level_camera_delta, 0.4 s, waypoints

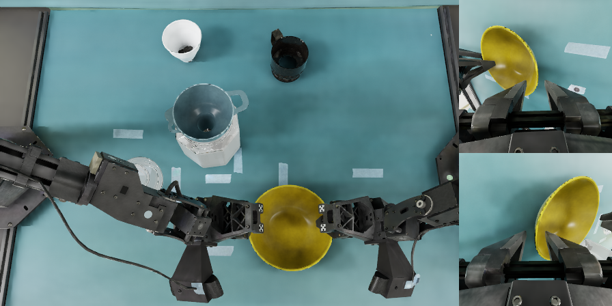R 144 741 79, -53 85 0, -85 -53 -1, 29. L -8 710 77, 52 85 2, -85 52 1, 28. Camera 779, -4 96 28, 100 4 0

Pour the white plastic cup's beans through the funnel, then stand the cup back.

R506492499500499500501 L495435498500499498501
